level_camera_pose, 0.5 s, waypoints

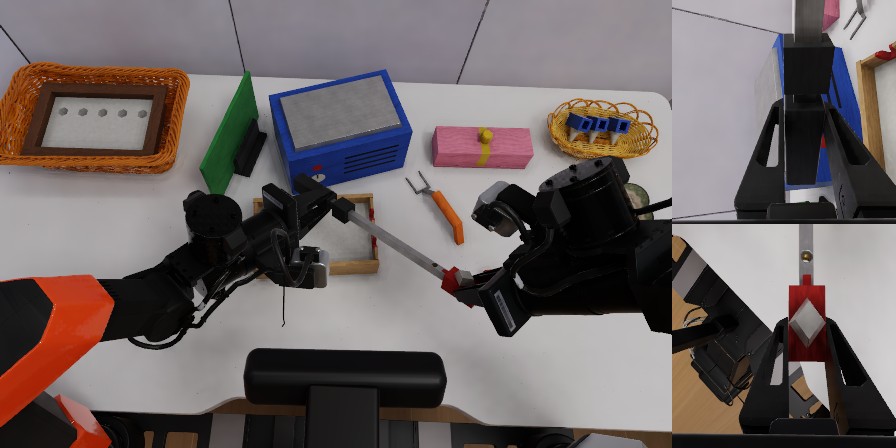R 155 528 161, -51 84 20, 72 28 64, 20. L -4 596 304, 73 27 62, 1 91 -41, 22. Camera 744, 2 91 41, 100 -2 0
R539632290449584520572528564020 L499649326573527562501591459022

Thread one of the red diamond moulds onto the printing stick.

R532635296449584520572528564000 L499649326573527563501591459000
